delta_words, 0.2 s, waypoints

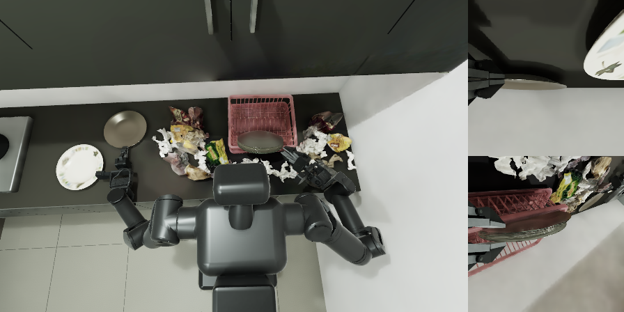R 248 1081 369, -70 18 69, 30 -81 51, 22. L -597 1201 421, -15 25 96, 0 -97 25, 3. Camera 1238, 0 95 30, 100 0 0

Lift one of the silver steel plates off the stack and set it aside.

R right 1 tipaway 0 close 1 L right 1 down 6 near 1 tipnear 1 close 3
